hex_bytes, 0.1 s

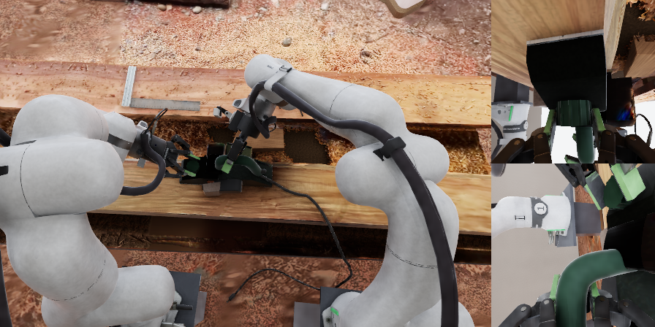R -41 973 353, -46 37 -81, 5 92 39, 31. L -150 1030 377, 79 59 -17, 22 -1 98, 42. Camera 1112, 1 94 35, 100 -1 0

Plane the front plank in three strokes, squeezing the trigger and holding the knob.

9317E588880C8387F9FFE84F7E979D7FE80C801FA4
